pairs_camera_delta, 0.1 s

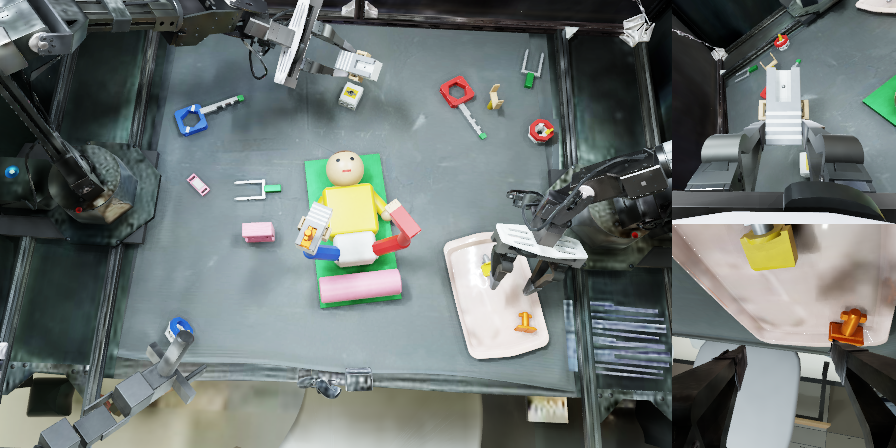R 299 106 847, -25 72 64, 97 20 16, 55. L 17 -288 873, 85 17 50, -32 92 22, 31. Camera 909, 1 -28 -96

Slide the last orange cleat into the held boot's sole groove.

R: position x=+26 y=+15 z=+7 rotation rx=+0.2 ry=+4.6 rz=-1.9 grip=+1 | L: position x=+0 y=+0 z=+0 rotation rx=+0.1 ry=+0.0 rz=+0.0 grip=-31
